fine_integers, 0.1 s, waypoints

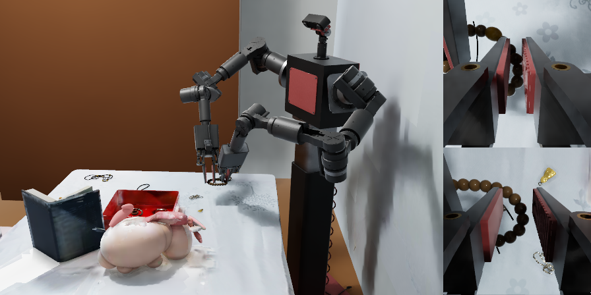R 494 146 102, 11 51 -85, 98 -20 0, 25. L 434 156 102, -4 -61 -79, -100 7 0, 9. Camera 1024 1738 847, -32 -88 -34, -94 34 0
49384,14556,10154,-21184,-17248,-5969,2524,43398,15582,10205,17704,-19004,6037,945

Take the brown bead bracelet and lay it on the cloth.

49213,14086,11154,-21302,-17247,-5981,2880,43377,15588,10234,17843,-18964,6021,88
